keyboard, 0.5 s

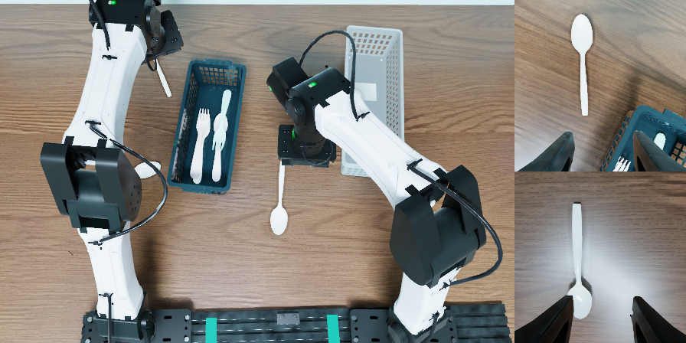R 86 795 295, -2 100 -5, 100 2 -5, 38. L -196 724 512, -7 89 44, 93 -9 35, 39. Camera 909, 0 95 33, 100 0 0

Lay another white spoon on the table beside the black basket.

R> a31 f31 s28 k1 l1 L> a30 f56 w35 i2 q3 l1
